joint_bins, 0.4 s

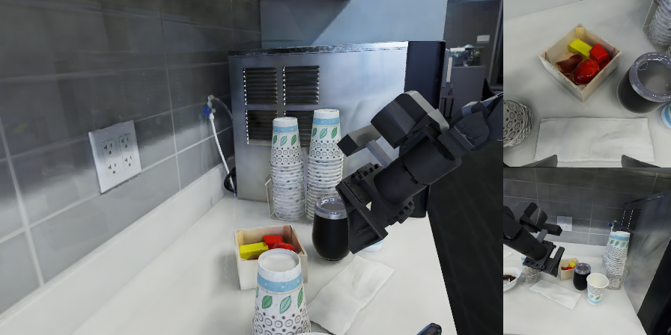R joints -1 85 62 -24 0 0, 383 -5 128, 69 -1 -72, -2 -100 -1, 73. Camera 190 499 428, 62 -72 -31, -76 -64 -5

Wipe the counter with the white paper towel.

127 142 122 146 128 128 253
